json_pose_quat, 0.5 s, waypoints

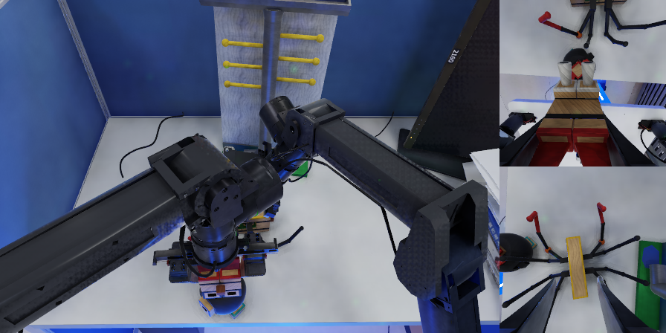R 410 -17 125, 3 48 -88, 100 -6 1, 57. L 216 36 187, 0 -1 -100, 5 -100 1, 63. Camera -2 2 703, 65 -3 -76, -3 -100 1
{"right": {"position": [0.410, -0.017, 0.125], "rotation": [0.167, -0.703, -0.666, -0.183], "gripper": 0.057}, "left": {"position": [0.216, 0.036, 0.187], "rotation": [0.003, 1.000, 0.025, 0.001], "gripper": 0.063}}

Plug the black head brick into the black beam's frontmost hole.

{"right": {"position": [0.407, 0.028, 0.080], "rotation": [0.192, -0.654, -0.710, -0.177]}, "left": {"gripper": 0.022}}
